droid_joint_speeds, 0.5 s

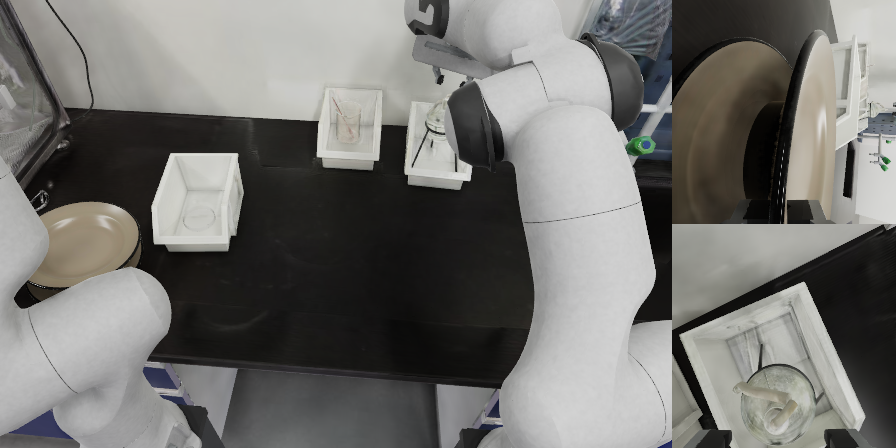R joints 23 48 -26 -64 19 109 71, 756 -222 240, 1 -2 -100, -47 -88 1, 45. L joints 42 27 26 -126 -49 91 117, 276 614 122, 38 -79 -48, 23 -42 88, 7. Camera -212 -21 811, 66 4 -75, 7 -100 1

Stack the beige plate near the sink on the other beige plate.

[0.00, 0.00, 0.00, 0.00, 0.00, 0.00, 0.00, 0.41, 0.00, 0.11, -0.01, 0.03, -0.04, 0.07, 0.05, 1.00]
